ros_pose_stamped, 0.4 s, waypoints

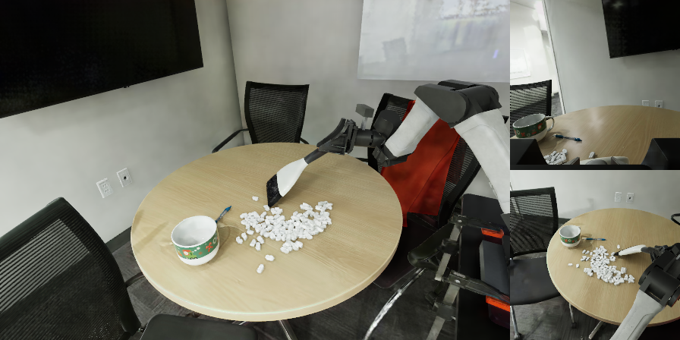R 504 -176 176, 86 48 16, 50 -86 -12, 34. Camera 214 567 548, 53 -69 -49, -82 -56 -10
pose: {position: {x: 0.5035, y: -0.1762, z: 0.1762}, orientation: {x: -0.636, y: -0.123, z: -0.724, w: 0.237}}
gripper: {position: 0.0341}

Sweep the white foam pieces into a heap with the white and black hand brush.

pose: {position: {x: 0.5174, y: -0.1758, z: 0.2116}, orientation: {x: -0.615, y: -0.122, z: -0.748, w: 0.220}}
gripper: {position: 0.0308}
